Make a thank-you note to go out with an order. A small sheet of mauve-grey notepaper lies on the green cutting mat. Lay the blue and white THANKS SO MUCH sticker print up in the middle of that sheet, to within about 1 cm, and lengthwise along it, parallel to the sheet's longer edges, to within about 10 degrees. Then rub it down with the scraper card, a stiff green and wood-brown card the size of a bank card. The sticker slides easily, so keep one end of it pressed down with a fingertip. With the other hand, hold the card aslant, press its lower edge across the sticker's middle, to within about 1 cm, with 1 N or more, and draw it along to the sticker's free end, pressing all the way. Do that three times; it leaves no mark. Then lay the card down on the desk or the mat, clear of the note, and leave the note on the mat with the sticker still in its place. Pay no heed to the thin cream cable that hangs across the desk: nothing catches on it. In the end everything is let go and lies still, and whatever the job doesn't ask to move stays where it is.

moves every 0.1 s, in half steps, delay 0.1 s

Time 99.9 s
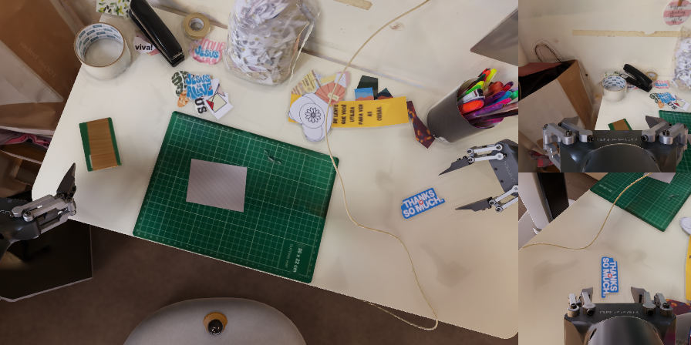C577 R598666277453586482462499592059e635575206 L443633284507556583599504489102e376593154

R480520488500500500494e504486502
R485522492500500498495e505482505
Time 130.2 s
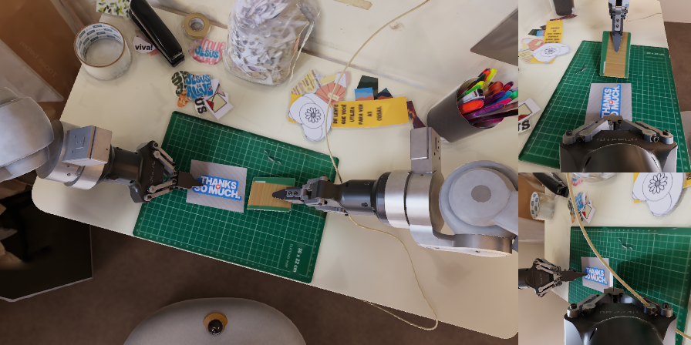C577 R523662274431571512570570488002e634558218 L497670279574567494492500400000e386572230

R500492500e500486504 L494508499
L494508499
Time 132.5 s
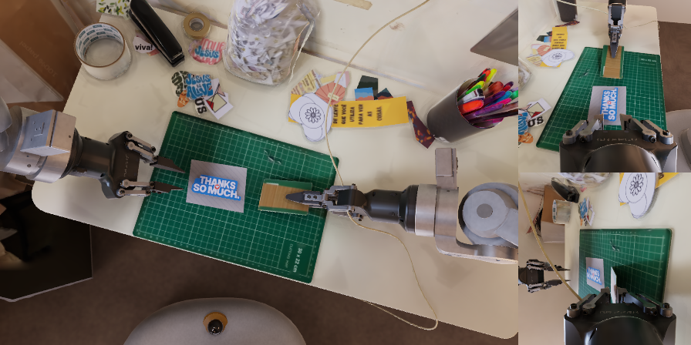C577 R530666274415550515550586492011e634563216 L489659279573568495493500400026e380565225

R554512494e509484489 L482466504502500498515
R558510493 L500482504
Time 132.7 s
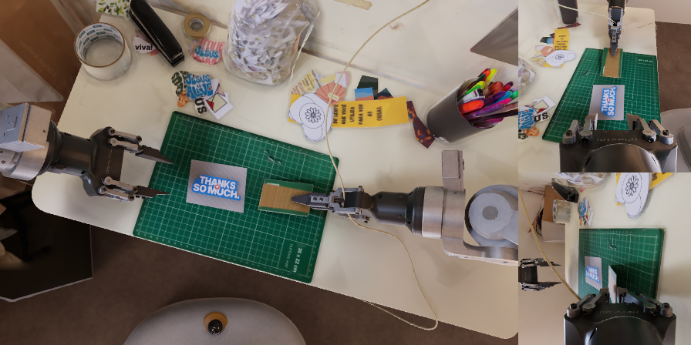C577 R533667273414550515549587492012e635562215 L484654280573568495493500400047e377562222

R556502493 L508490499
R552496494 L506492499
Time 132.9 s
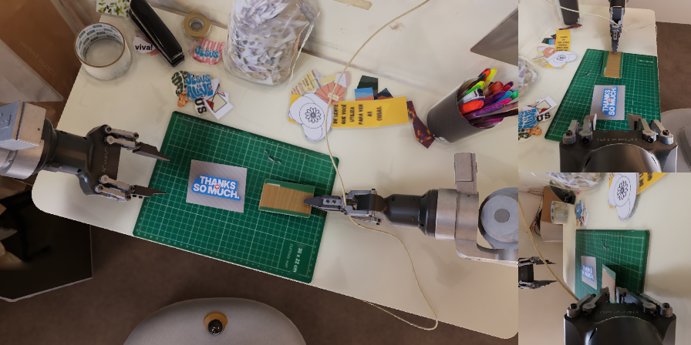C577 R539667272415550515549587492012e636561213 L484654280573568495493500400049e376562222

R544474497500502498518 L506492499
R536460498500502498518 L506492501
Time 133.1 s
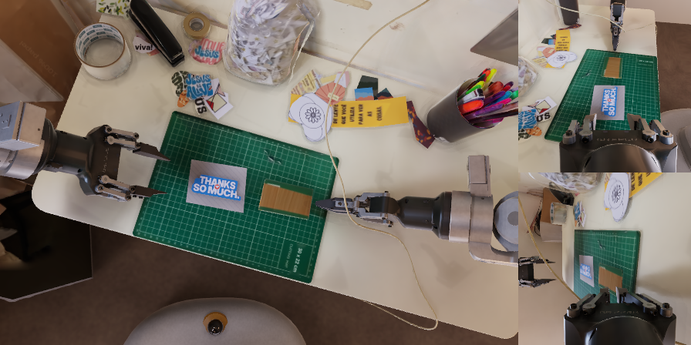C577 R542666271415550515549587492012e637560212 L484654280573568495493500400049e376562222

R524460497500500500512 L504492502
R514466498500500500523 L502494502
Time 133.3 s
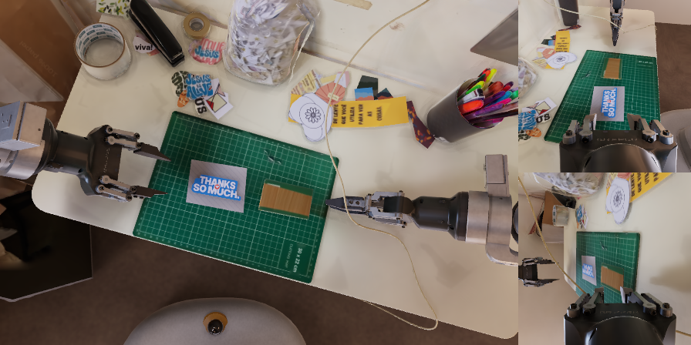C577 R546662271415551515550586491028e639557207 L484653280574568495493500400049e376562222

R508468499500500500521
R506472499500500500514e505478491
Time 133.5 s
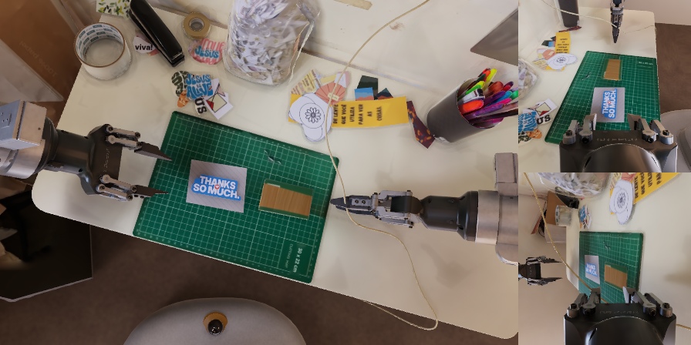C577 R547659271415551515550586491041e640556205 L484653280574567495493500400049e376562222

R506478501e503478496
R506484499
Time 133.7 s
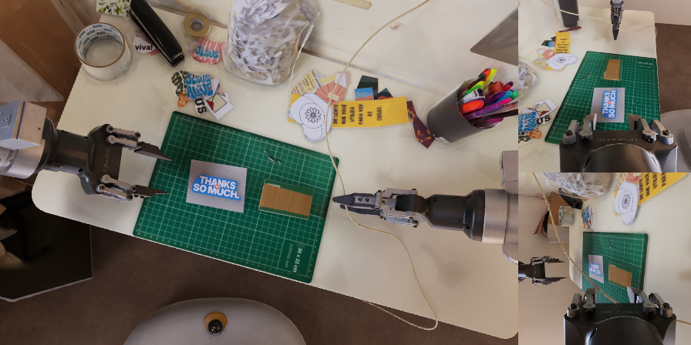C577 R548656271415550515550586491049e640554204 L484653280574567495493500400049e376562222

R504486500
R504490498
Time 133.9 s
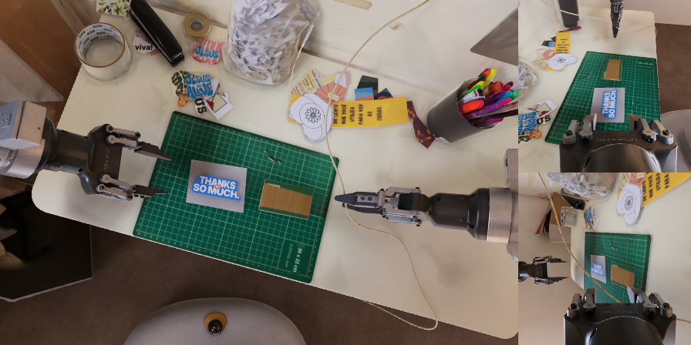C577 R548654271415550515550586492049e641553204 L484652280574567495493500400049e376562222

R504490498
R506490499
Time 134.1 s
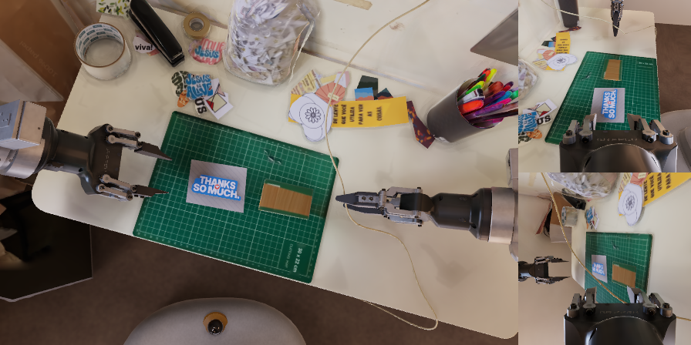C577 R548653271415551515550586491049e641552203 L484652280574567495493500400049e376562222

R506488499e500482502
R504492502e499482506
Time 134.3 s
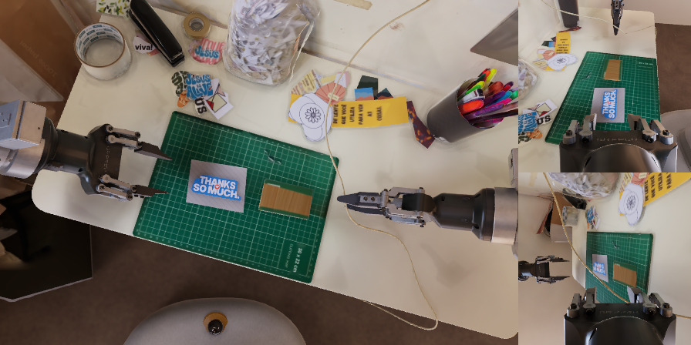C577 R548652271415550515550586491049e641552203 L484652280574567495493500400049e376562222

hold
hold
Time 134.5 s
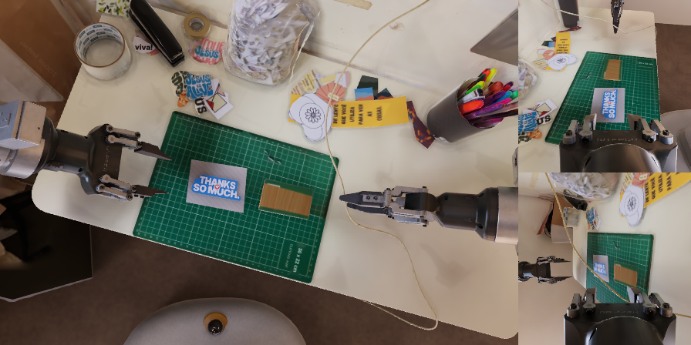C577 R549651271415551515550586491049e641550203 L484652280574567495493500400049e376562222

hold
hold
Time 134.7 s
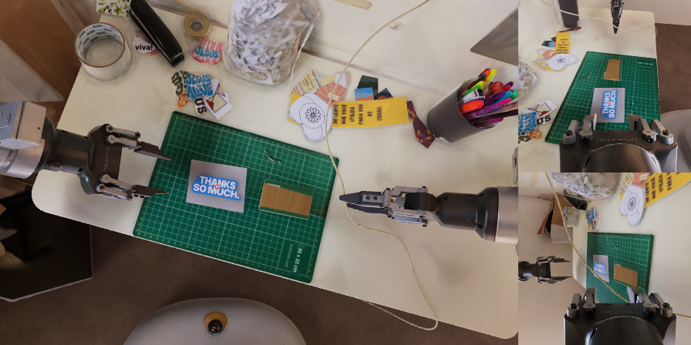C577 R549651271415551515550586491049e641550203 L484652280574567495493500400049e376562222

hold
hold
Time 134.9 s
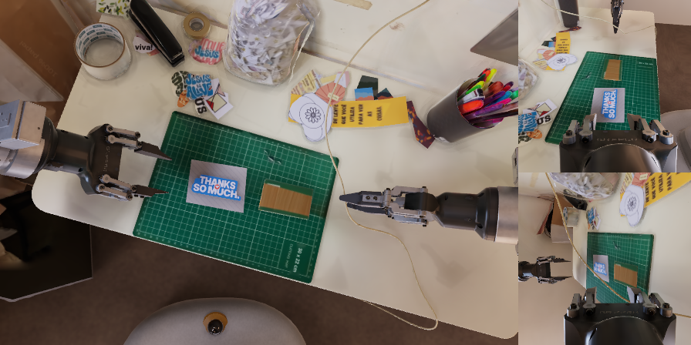C577 R549651271415551515550586491049e641550203 L484652280574567495493500400049e376562222

hold
hold
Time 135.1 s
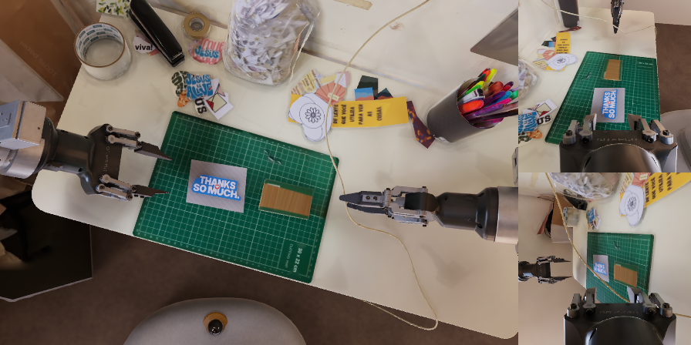C577 R549651271415551515550586491049e641550203 L484652280574567495493500400049e376562222

hold
hold
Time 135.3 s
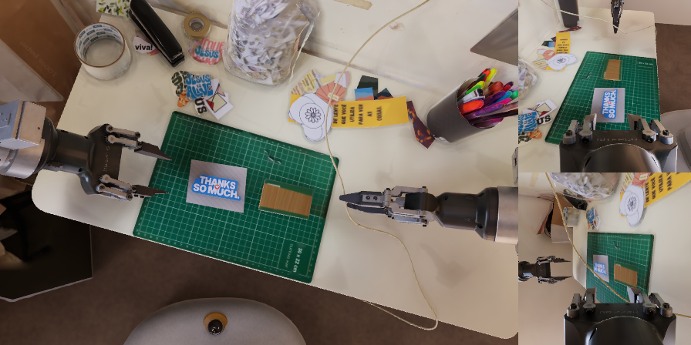C577 R549651271415551515550586491049e641550203 L484652280574567495493500400049e376562222

hold
hold
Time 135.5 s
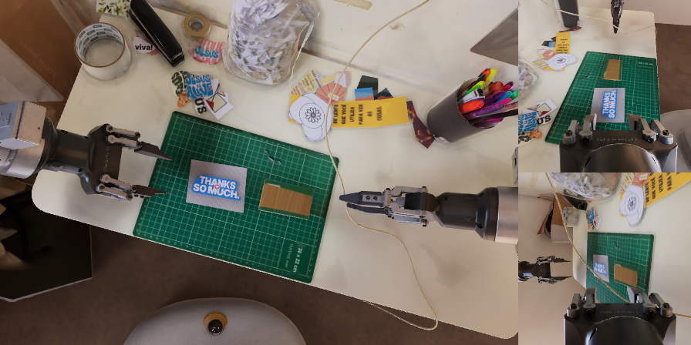C577 R549651271415551515550586491049e641550203 L484652280574567495493500400049e376562222

hold
hold
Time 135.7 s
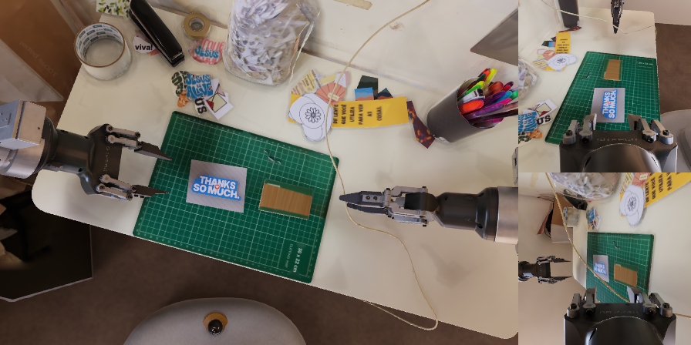C577 R549651271415551515550586491049e641550203 L484652280574567495493500400049e376562222

done
